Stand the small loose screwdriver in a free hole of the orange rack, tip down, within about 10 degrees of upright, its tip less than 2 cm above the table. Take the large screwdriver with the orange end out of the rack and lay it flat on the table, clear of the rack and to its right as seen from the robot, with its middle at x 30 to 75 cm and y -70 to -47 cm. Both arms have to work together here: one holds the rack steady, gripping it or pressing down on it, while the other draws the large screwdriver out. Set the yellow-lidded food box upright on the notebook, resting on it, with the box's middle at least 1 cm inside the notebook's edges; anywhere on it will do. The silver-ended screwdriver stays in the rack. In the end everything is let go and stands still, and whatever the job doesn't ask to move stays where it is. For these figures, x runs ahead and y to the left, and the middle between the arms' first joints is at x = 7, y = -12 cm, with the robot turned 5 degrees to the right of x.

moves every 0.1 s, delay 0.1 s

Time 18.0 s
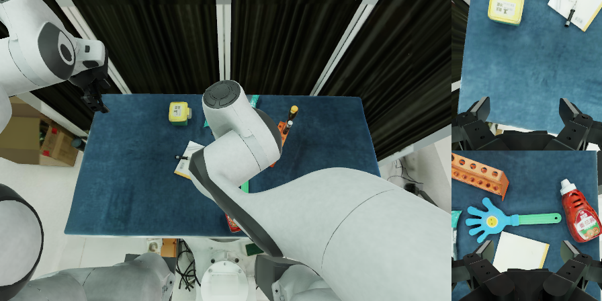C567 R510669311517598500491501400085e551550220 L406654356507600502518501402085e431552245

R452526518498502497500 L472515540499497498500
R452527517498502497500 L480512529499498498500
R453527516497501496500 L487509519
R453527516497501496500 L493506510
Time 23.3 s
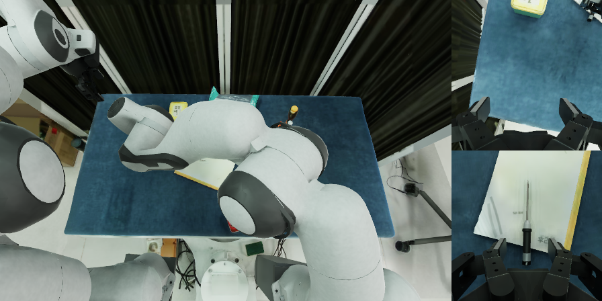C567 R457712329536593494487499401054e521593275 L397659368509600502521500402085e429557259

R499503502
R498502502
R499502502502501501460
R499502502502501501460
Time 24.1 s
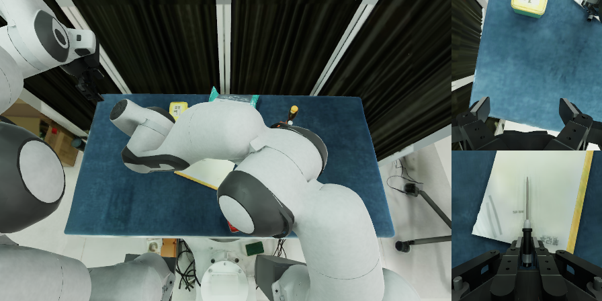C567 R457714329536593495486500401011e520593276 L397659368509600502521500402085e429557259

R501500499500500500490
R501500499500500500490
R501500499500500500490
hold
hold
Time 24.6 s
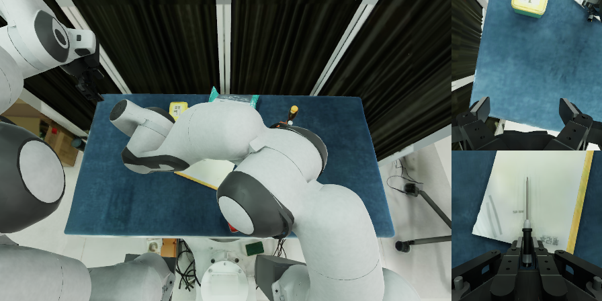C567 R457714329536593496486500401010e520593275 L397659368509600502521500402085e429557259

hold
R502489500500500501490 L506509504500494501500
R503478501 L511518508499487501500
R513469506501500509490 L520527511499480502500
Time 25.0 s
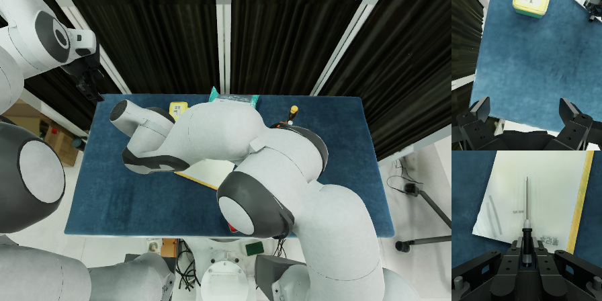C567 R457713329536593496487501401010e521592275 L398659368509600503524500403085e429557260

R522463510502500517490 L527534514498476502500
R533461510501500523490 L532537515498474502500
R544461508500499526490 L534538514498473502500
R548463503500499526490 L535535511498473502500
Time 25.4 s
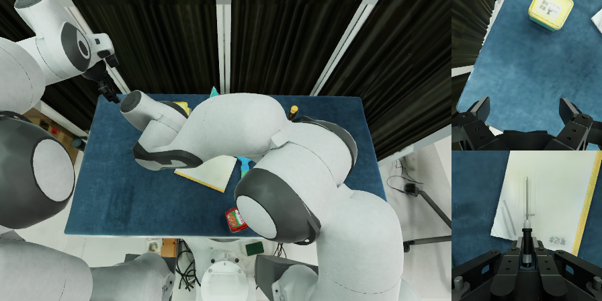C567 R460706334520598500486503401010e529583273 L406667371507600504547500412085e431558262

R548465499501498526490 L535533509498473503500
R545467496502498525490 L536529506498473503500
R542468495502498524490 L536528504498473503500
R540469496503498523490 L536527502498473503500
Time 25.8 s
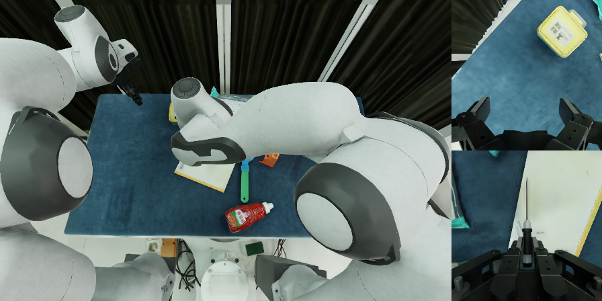C567 R474697337493600502485501401010e547569267 L419676373506600504570499429085e435560266

R540469498503497523490 L535526500497473503500
R540469499504497522490 L534526499497473503500
R540470500504497522490 L533526498497473504500
R540470501504498522490 L533527497498473504500
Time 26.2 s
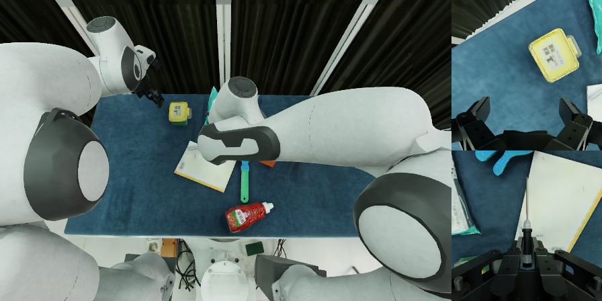C567 R487690336469595504485499401010e561562260 L432683372505600503588497452085e439561267

R539470502504498522490 L532527496498473504500
R537470504505498522490 L532527494497473504500
R534469506505498523490 L531527493497473504500
R530467507505498525490 L526524495498477503500
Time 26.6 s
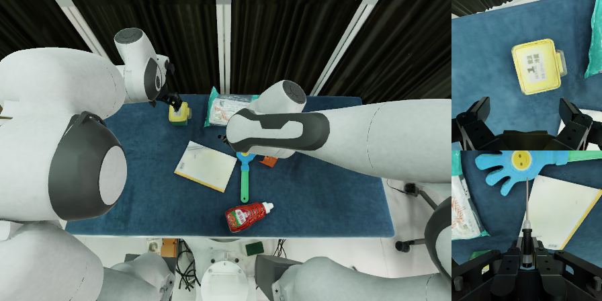C567 R503685335453588506485499401010e577560253 L444690369503600502598497479085e444563269

R527465508505497527490 L521521496498480503500
R526462508505497529490 L510515500499487503500
R526459508505497530490 L501510503499493502500
R528457508506498530490 L496506505500497502500
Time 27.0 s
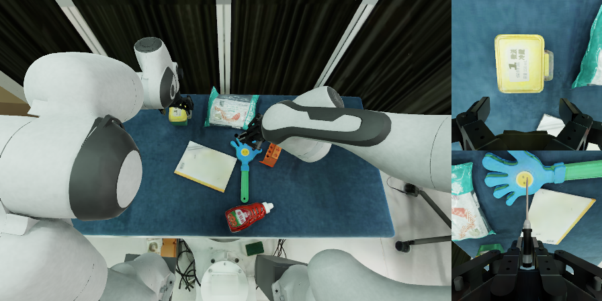C567 R516681334440579508485498401010e594563247 L452695367502600500600498498085e447564270

R529455509506498529490 L494504505
R531454508507498528490 L495504505
R533454508508498527490 L496504505
R536454508508499526490 L498504505
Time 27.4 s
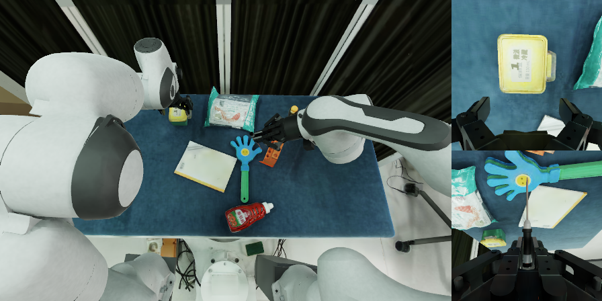C567 R527676333424565508486496401010e612571239 L451695367501600500600499500085e448564271

R539454509509499525490 L500504504
R542456508509499524490 L501503504
R544459507509499523490 L501501504
R534465509509499518490 L500499504
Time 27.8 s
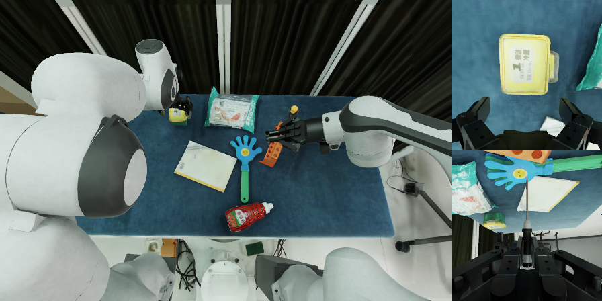C567 R538670330414550508487494401010e622578229 L451696367500600500600500500085e449565271

R531472508509500516490 L500499503
R528478507509499514490 L499499502
R526481506508499512490 L500499500
R522486508508499510490
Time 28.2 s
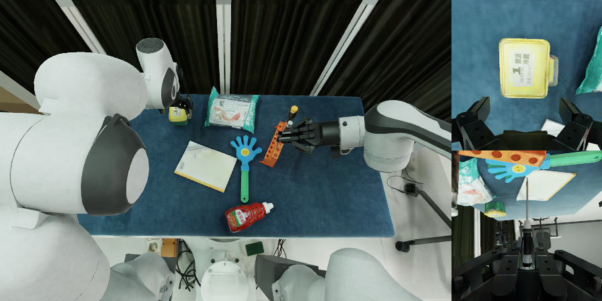C567 R545668329408539509487494401010e628583223 L451696368500600501600500500085e449565272

R517490510508499508490
R513491511508499506490 L500500498
R511491512508499506490
R509489513508499505490
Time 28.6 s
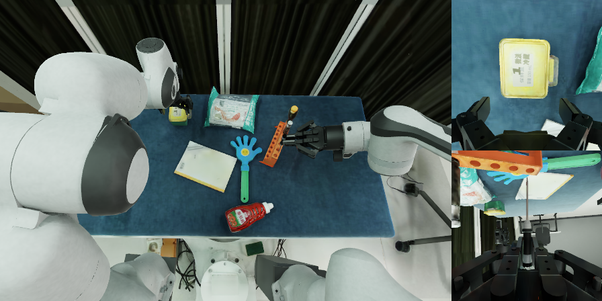C567 R548670328407536510487494401010e630586222 L451696368500600501600500500085e449565272

R508490514508499505490
R507491515508499504490
R507493515508499504490
R507492516507499504490
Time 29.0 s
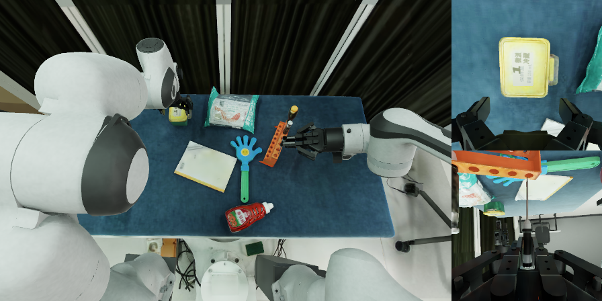C567 R549672327407535510488494401010e630587222 L451696368500600500600500500085e449565272

R508490517507500504490
R508487518508500504490
R508486518508500504490
R509485518508500504490
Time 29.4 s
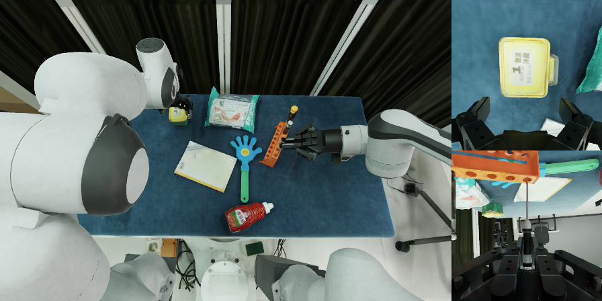C567 R548674326407535509488493401010e631588223 L451696368500600500600500500085e449565272

R509485518508500504490
R507486516507500504490
R504488510504500503490
R500492504502499502490
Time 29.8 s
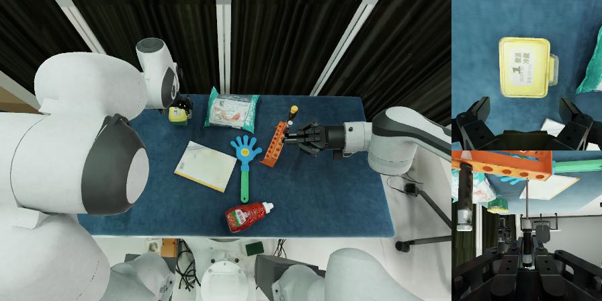C567 R551671330406532511487499401010e632590223 L451696368500600500600500500085e449565272

R499496500
R498499498
R499500498
R500501498
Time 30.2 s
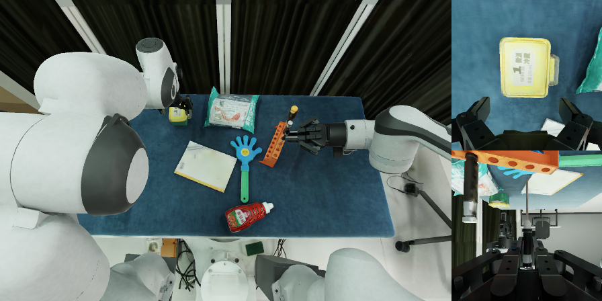C567 R550670331405530511488500401010e633593223 L451696368500600500600500500085e449565272

R500502498
R501502498
R501502498
R501502498
R501502498
R501502498
R501502498
R501502498
R500502498
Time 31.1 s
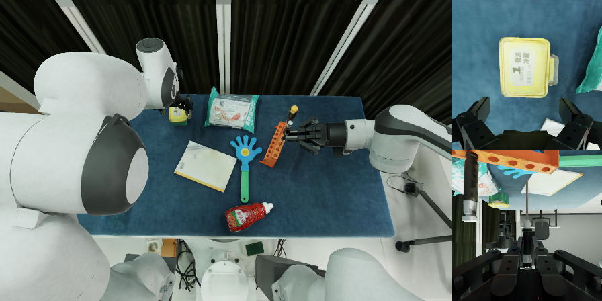C567 R550670331405530511488500401010e633592223 L451696368500600500600500500085e449565272

R500501498
hold
hold
hold
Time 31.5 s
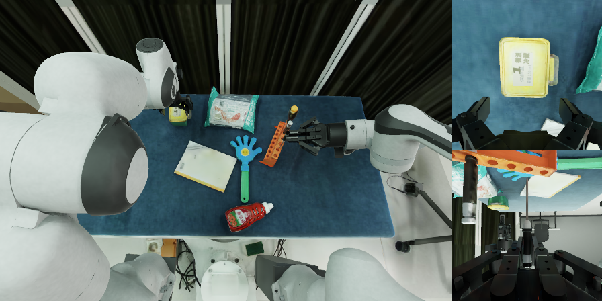C567 R551670331406532511489500401010e632591223 L451696368500600500600500500085e449565272

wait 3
R499503501 L501511499
R498507500500501502490 L501522499500499500500
R498512501 L500534499
R499516502 L499545499
R498520504 L498547499
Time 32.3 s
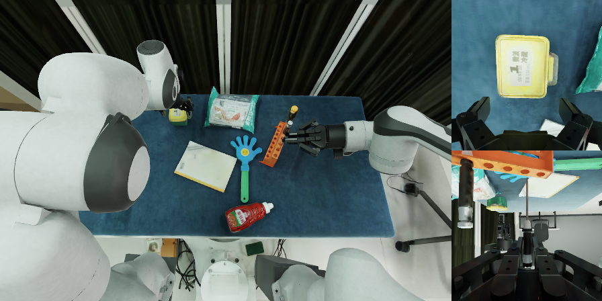C567 R551672330406532510489498401010e632591223 L452699367501600499600499501085e449566273

R498523506503501501490 L498544498
R498526508504500501490 L498531499
R499533508504500501490 L498519500
R498534508503500502490 L498510502
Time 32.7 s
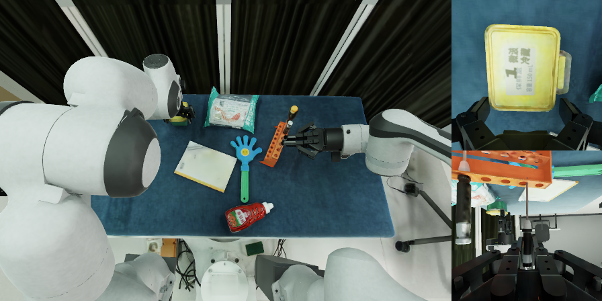C567 R550677329406532510488497401010e633592225 L452710366500600499600500501085e451571278

R498532510504500502490 L498505503
R498528511504500503490 L498504503
R498525511504500503490 L499505502
R500528510504500502490 L499505502502500500460
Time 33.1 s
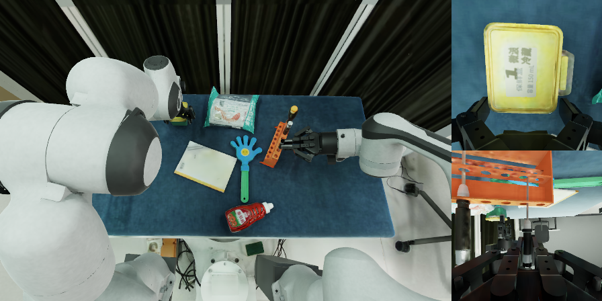C567 R550684330406532510488497401010e634595229 L451711366500600499600500501085e451571279

R499524509504500502490 L499505501501500500460
R498516510504500502490 L499505500501500500460
R498510510504500502490 L499505499500500501460
R498506509504500502490 L499503498500500501460
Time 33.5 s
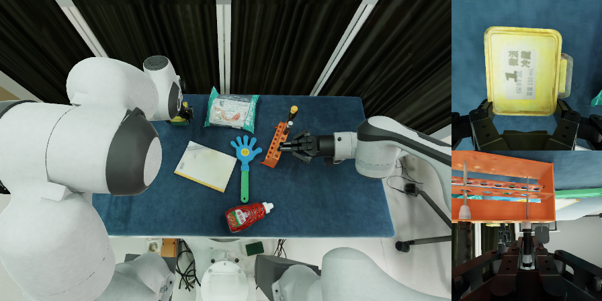C567 R550690330406532510488496401010e634598232 L451711367500600500600500501067e451571279

R499506508504500502490 L499503498500500501460
R498506508504500502524 L499503498500500501460
R498506508504500502524 L499503498
R498505507504500503524 L500492496
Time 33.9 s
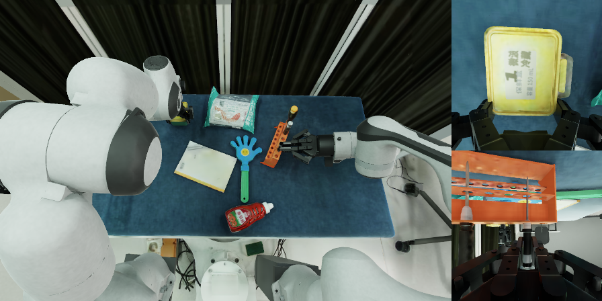C567 R551690330406533510488497401015e635599232 L451711367500600500600500501067e451571279

R498504506503501503514 L501481495
R508496501 L508476483
R518489495 L514472470
R531482496500498498500 L520473457
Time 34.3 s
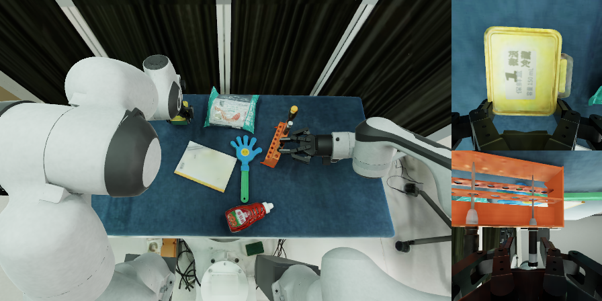C567 R550691332405530512488500401034e636603232 L453709366501600501600499500067e451570277

R541476497499496496500 L522476449
R546474504499494494500 L521479447
R547474509497493491500 L520482448
R542475516496492489500 L518485449
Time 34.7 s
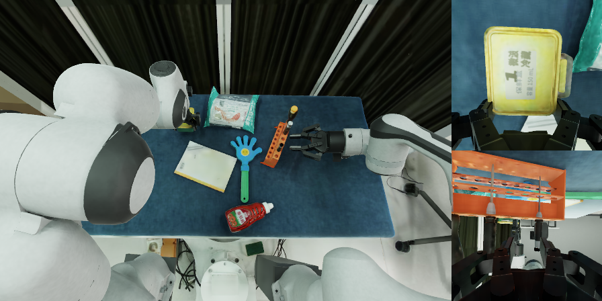C567 R561687335405529511490503401034e637602230 L460705355501600499600499500067e451564270

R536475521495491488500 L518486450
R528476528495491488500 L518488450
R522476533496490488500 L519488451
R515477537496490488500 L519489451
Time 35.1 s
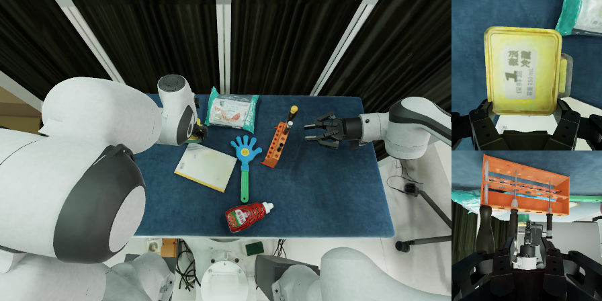C567 R571682341406534506495503400034e635600234 L466704343501600499600499500067e451560262

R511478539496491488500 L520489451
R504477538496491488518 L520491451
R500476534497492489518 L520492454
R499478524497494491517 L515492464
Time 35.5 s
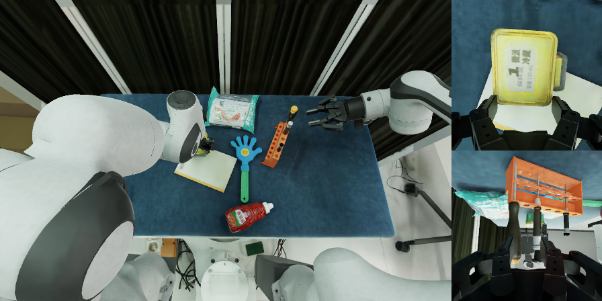C567 R574678355409542497504503400041e630600247 L474703329500600499600500500062e451556255

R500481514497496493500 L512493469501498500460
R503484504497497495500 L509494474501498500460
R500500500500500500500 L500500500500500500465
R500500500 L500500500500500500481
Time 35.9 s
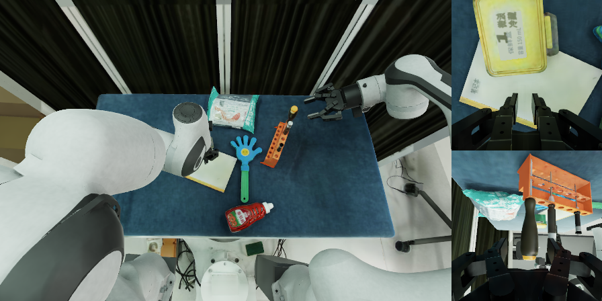C567 R572676361411545494508502400052e627600254 L478703321501600499600499500012e450555251

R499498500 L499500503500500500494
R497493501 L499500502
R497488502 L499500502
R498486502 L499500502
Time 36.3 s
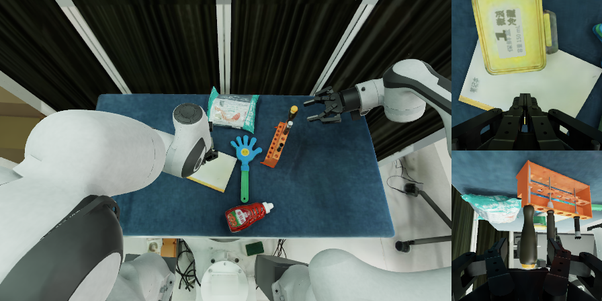C567 R573680361411544494507501400052e627602255 L478703321501600499600499500001e450554251

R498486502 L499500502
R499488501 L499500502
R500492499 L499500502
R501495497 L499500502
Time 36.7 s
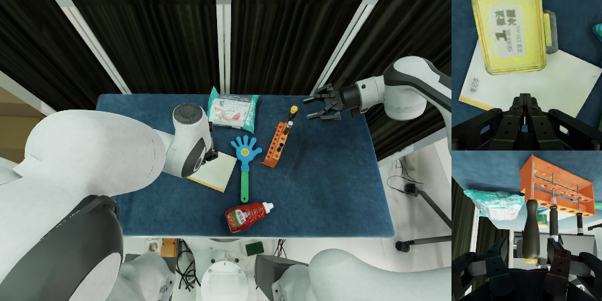C567 R572677362411544495508503400052e627601255 L478703321501600499600499500001e450554251

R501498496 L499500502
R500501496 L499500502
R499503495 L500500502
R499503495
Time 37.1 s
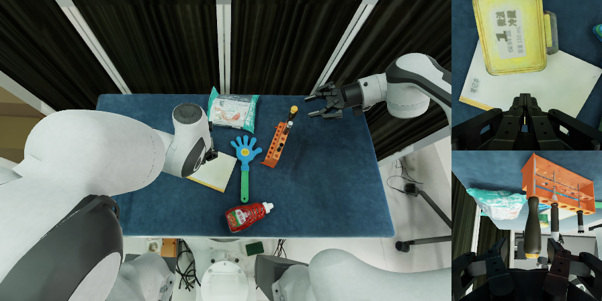C567 R572675362411545495507503400052e626600254 L478703321501600499600499500001e450554251

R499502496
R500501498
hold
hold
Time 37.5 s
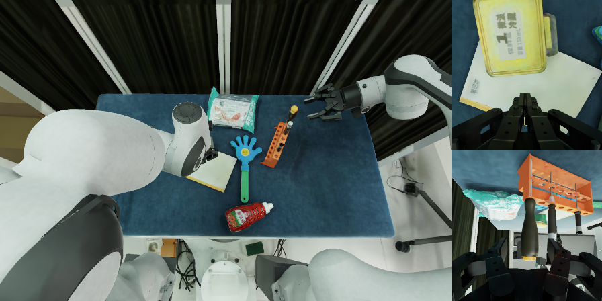C567 R572676361411545494507502400052e626600254 L478703322501600499600499500001e450555251

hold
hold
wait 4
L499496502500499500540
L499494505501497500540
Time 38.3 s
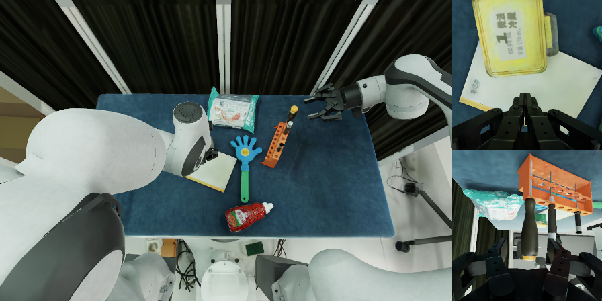C567 R572676361411545494508502400052e626599254 L478703321501600499600499500001e450555251

L498491508501496500540
L498489509501495500540
L498489510501494500540
L498489511501493500540
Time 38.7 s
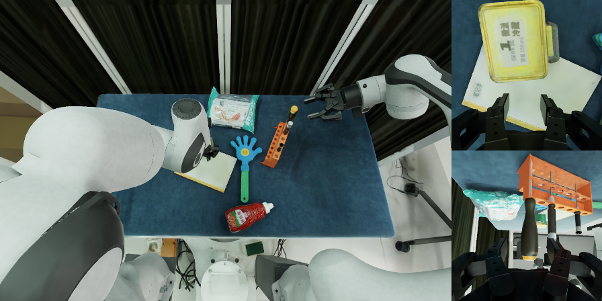C567 R572676361411545494508502400052e626599254 L477702324501600499600499502046e450555251

L498491513501492501533
L497493515501492501521
L497499516501492501508
L496504517500492501500
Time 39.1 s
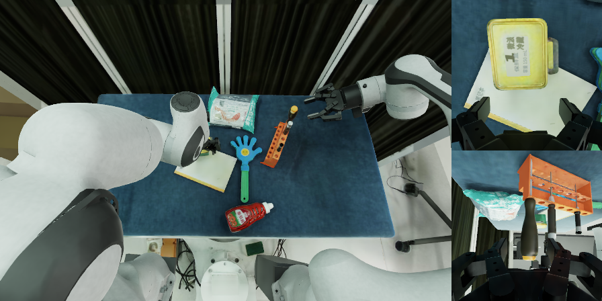C567 R572676361411545494508502400052e626599254 L477700327501600500600499507085e450555251

L496514512500493501500
L497522508500494501500
L498527505500496501500
L500529503
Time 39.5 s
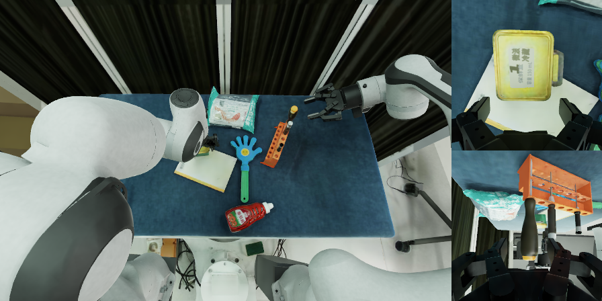C567 R572676361411545494508502400052e626599254 L476701331501600500599499512085e451556254

L501524503
L502519503
L502511504
L502505504
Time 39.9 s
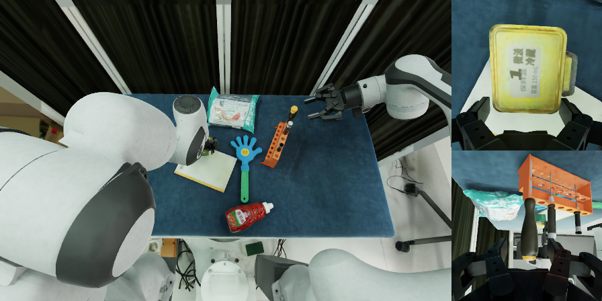C567 R572676361411545494508502400052e626599254 L475709331499600499599501514085e455559260

L503501504
L503499503
L503499502502500499460
L503500502502500499460
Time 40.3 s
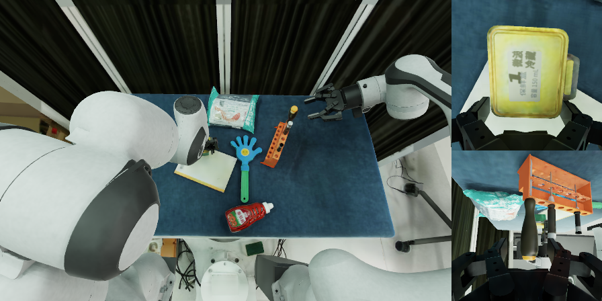C567 R572676361411545494508502400052e626599254 L475710331499600499599501514084e456560261

L502500501501500499460
L500500500501500500460
L500501499500500500460
L500501499500500500460
